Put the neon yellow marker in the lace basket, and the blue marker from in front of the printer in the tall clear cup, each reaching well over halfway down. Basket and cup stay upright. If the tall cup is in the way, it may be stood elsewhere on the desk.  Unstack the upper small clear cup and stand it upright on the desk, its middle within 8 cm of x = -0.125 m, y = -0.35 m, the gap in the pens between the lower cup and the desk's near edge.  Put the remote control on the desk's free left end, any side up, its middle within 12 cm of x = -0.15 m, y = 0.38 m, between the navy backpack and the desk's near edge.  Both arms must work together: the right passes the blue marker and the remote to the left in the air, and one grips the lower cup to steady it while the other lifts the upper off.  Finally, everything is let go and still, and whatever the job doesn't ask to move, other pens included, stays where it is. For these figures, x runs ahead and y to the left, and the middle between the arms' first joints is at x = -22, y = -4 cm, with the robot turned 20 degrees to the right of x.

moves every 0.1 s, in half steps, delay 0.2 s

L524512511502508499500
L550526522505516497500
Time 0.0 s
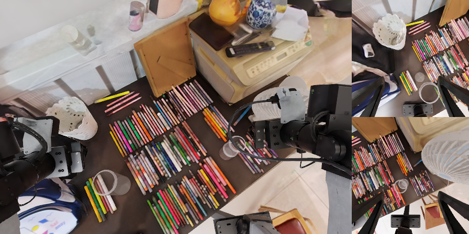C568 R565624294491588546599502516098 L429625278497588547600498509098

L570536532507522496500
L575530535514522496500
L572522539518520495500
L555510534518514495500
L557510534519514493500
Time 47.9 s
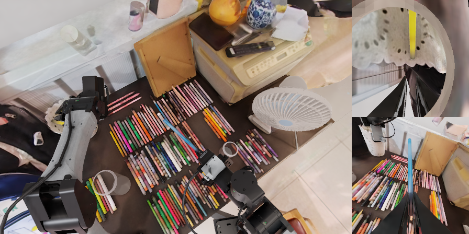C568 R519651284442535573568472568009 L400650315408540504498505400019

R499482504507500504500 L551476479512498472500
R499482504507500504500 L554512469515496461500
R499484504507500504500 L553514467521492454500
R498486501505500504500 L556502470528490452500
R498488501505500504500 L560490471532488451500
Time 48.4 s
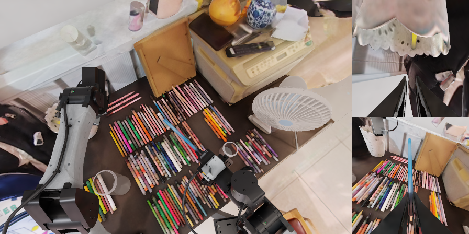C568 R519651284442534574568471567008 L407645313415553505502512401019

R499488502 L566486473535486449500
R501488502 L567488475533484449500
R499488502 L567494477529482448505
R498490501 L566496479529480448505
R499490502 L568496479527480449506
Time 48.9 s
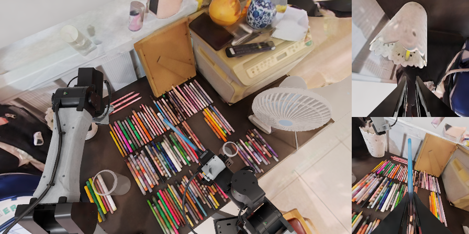C568 R519650284442534574568471567009 L416646309433574508518526405020

R499490502 L570494480525478449500
R499490502 L569492482525476449500
R499490502 L571490484523474446500
R499490502 L571488484521474446505
R499490502 L572486487521474446505
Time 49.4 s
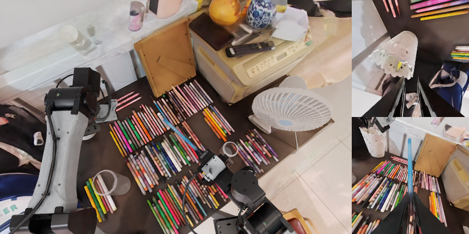C568 R519650284442534574568471567008 L426649306456589509540529413026

R499490502 L572482487519472447505
R501490502 L572480487517470447500
R499490502 L570480488515470446500
R499490502 L572478489513470446500
R498490501 L571474491511470447505
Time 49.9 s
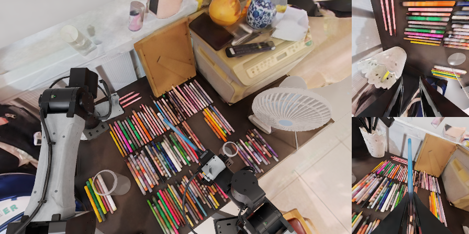C568 R519650284442534574568471567008 L438650304484598511564518425032

R499490502 L573472491511470447505
R498490501 L572470493509468446505
R499490502 L571468493507468446500
R498490501 L571466493503470445500
R499490502 L572464493501470444500
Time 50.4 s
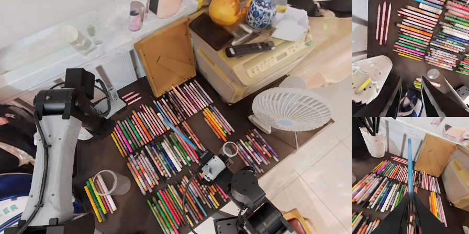C568 R519650284442534574568471567008 L447649303508599512579501438038

R499490502 L572462493499472444500
R499490502 L574458496499472444500
R499490502 L572456495497472443506
R499490502 L572454495495472445506
R499490502 L570452495493474444500
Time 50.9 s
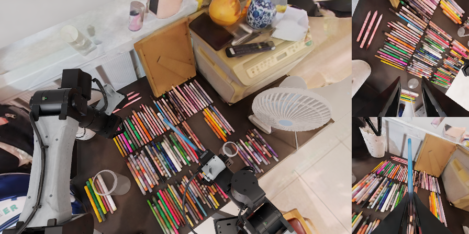C568 R519650284442534574568471567008 L459646303537592513586472457042

R498490501 L571450493491476443500
R498490501 L569448492487476442500
R499490502 L568448494485478442500
R501490502 L566448493483478441500
R499490502 L564448493481480443500
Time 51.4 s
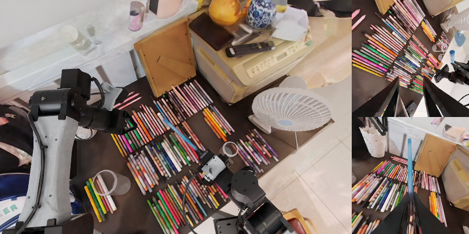C568 R519650284442534574568471567008 L469641303560579513579444476044

R499490502 L564448495481482443500
R498490501 L561444498481484443500
R499490502 L556448499481486447500
R499490502 L552450500484490452500
R499490502 L542458497488494459500
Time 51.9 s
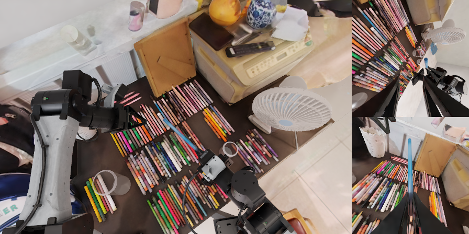C568 R519650284442534574568471567008 L477635302577563512564423494044

R498490501 L534464497493498467500
R498490501 L526472497496500476500
R499490502 L521478498500502484500
R499490502 L518484497504502487500
R499490502 L515486498505502489500
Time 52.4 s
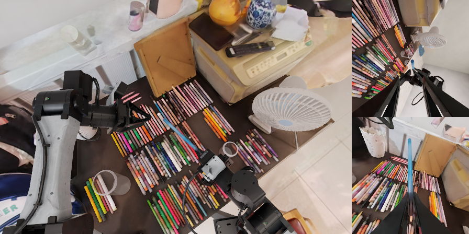C568 R519650284442534574568471567008 L480632302584552512552415504044

R501490502 L515486498505504489500
R501490502 L516482496507504491500
R499490502 L514480496507504491500
R498490501 L514482496507504491500
R498492501 L514482496507504491500
R499490502 L514482496507504491500
R499490502 L514482496507504491500
R501490502 L514482496507504491500
R501490502 L514482496507504491500
R499490502 L514482496507504491500
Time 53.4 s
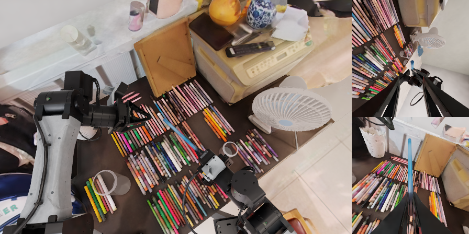C568 R519650284442534574568471567008 L481632303585551512551414505044

R498492501 L509486496506504493500
R498492501 L505490495505502497500
R499490502 L503492497
R499490502 L501494496
R499490502 L502494494
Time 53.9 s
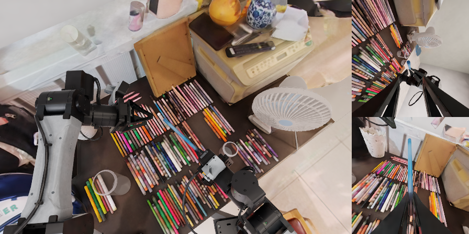C568 R519650284442534574568471567008 L482631303587548512548413503044

R499490502 L502494494
R499490502 L502494494
R499490502 L502494494
R499490502 L502494494
R499490502 L502494494
R499492502 L501494496
R500494500 L501494496
L501494496
L501494496
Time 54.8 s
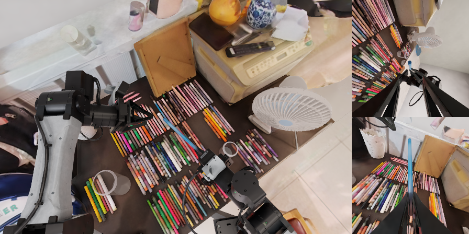C568 R519649284441532574569471567008 L482631303587548512548413503044

L501494496
L501496496
L503496497
L502498499
hold
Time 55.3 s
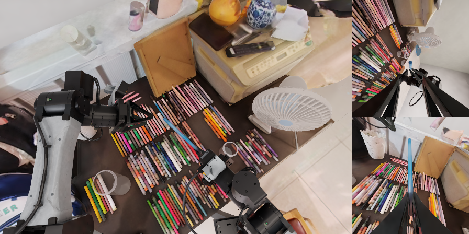C568 R519649284441532574569471567008 L482630302587548513548413502044

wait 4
L514510502499502498500
L525522507497502495500
L536532512496502493500
L537530516496500493500
L530522519
L524512517
L519508516
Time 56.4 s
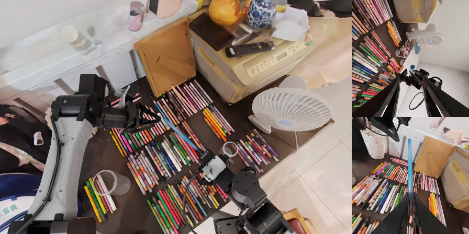C568 R519649284441532574569471567008 L489636303588546509546411504044

L517504513
L516504511
L514506510
L514508510
L514508510
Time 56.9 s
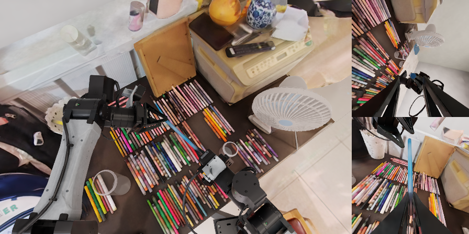C568 R519649284441532574569471567008 L493638304589545509545411503044

L508506508
L504502507
L498500508
L496500507
L496502505
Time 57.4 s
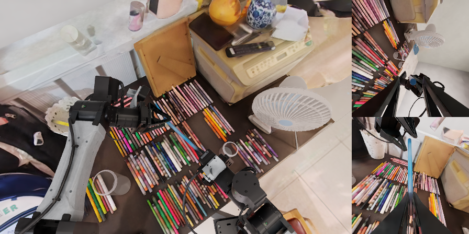C568 R519649284441532574569471567008 L495639304589544509544410503044

L496502505
L496502505
L496502505
L496502505
L496502505
L496502505
L497502503
L497502503
L499502504
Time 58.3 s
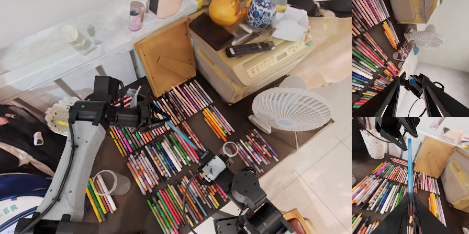C568 R519649284441532574569471567008 L495639305589544510544410503044

hold
hold
L497502503
L497502503
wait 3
L499502502500500500495
L499500502500500500495
L500500500500500500490
L500500500500500500490
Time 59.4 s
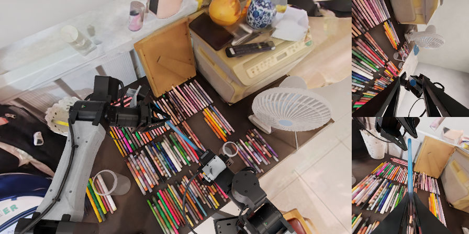C568 R519649284441532574569471567008 L495639305589545510544410504040

L500500500500500500490
L500500500500500500490
L500500500500500500490
L500500500500500500490
L500500500500500500490
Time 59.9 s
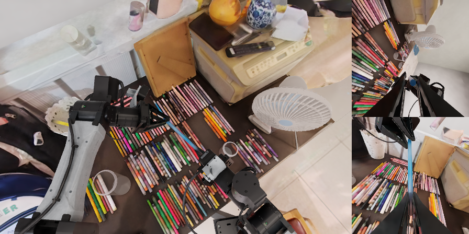C568 R519649284441532574569471567008 L495639305589545510544410504021

L500500500500500500491
L499500502500500500493
L500500500500500500495
L500500500500500500495
L500500500500500500495
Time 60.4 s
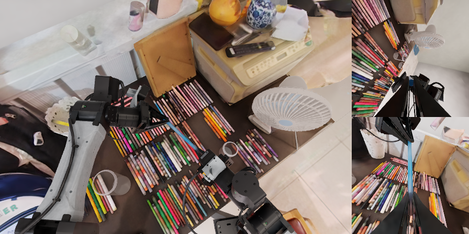C568 R519650284441532574568471567008 L495639305589545510544411503009

L500500500500500500505
R499496502500500500533
R499496502500500500533
R500496500502500501519
R500494500
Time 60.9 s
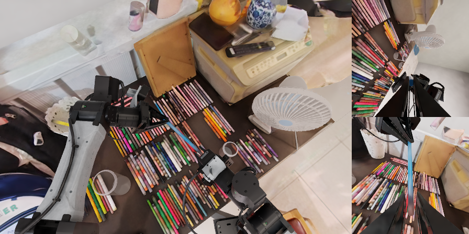C568 R519650284441532574569471567040 L495639305589545510545411503009

R500494500
hold
R507496491 L486494513
R516492481 L471486523
R523484506492516500509 L451472513506498510500
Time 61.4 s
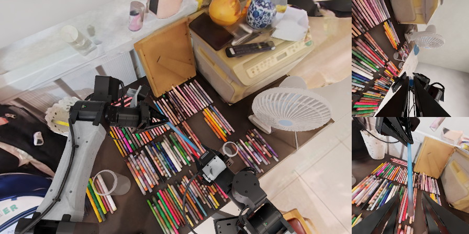C568 R520648283441530575569471566040 L495637305589545511545411503009

R526484532484530500509 L438472497509494521500
R528484562478544498509 L439474464510490532500
R532486573477550500505 L443468445515488537500
R529494552484540500500 L460468451513492528500
R533488553487540503500 L458470449514492531500
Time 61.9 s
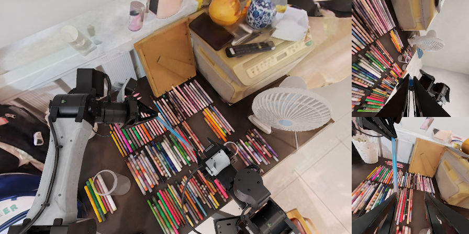C568 R522643291454534582580476555052 L485629304581555521556418496009

R536486558487544503500 L453484452511488534500
R528482549489536501500 L460500466507490529500
R530484556489540501507 L454490458512488532500
R535492560487546503507 L449484453515486535500
R532488548491538502500 L458494465509488527500
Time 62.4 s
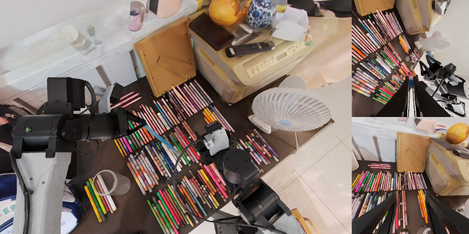C568 R525640300469539587590481540055 L479621296571563531569428491009

R536484556493542502500 L453488460512488530500
R541486561491546502500 L450488457513486535500
R534490551492538500500 L457498469507488529500
R536490558493540502508 L452490462510488530500
R542492559493544502508 L449488459511486534500
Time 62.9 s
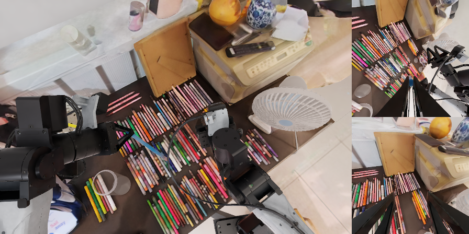C568 R528635313489541591597485518059 L471615287555570545581443489009

R537492554496538501500 L455492469510488530500
R538494556496540501500 L454486462512488530500
R542494559498544501500 L451484461514488533500
R538492556498540499500 L455490469510488530500
R541494561500540500506 L451488466512488532500
